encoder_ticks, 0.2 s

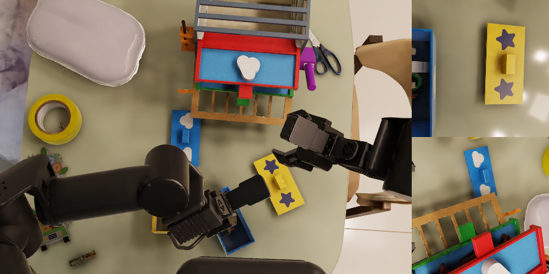R joints -85 -61 110 -127 -63 35 -4, 392 -103 214, 35 51 -78, 92 -34 19, 68. L joints -42 33 -77 -119 96 69 53, 244 7 113, 15 -28 -95, -88 -48 0, 28. Camera 163 45 1168, 22 1 -97, 5 -100 0
1080,1352,3300,599,1329,2445,2000,68,1568,2428,1175,693,3138,2833,2656,28

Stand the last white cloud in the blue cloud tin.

1024,1434,3295,646,1363,2508,2087,68,1568,2428,1175,692,3138,2833,2656,28
